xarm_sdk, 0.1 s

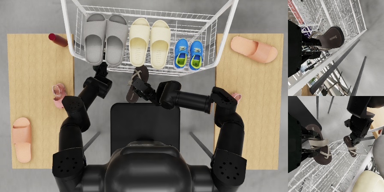R 293 61 -125, 26 43 -87, 76 -65 -9, 24. L 507 309 -210, 70 21 -68, 17 88 45, 19. Camera 301 7 1109, -6 1 -100, 1 -100 -1
right.set_servo_cartesian([292.8, 61.0, -125.3, -174.1, -29.6, 46.4])
right.set_gripper_position(214)
left.set_servo_cartesian([506.5, 308.7, -209.8, 146.8, 35.5, 148.1])
left.set_gripper_position(173)

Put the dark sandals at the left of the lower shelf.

right.set_servo_cartesian([293.1, 61.0, -125.2, -174.1, -29.6, 46.4])
right.set_gripper_position(0)
left.set_servo_cartesian([501.7, 305.7, -204.2, 146.9, 35.5, 148.2])
left.set_gripper_position(182)
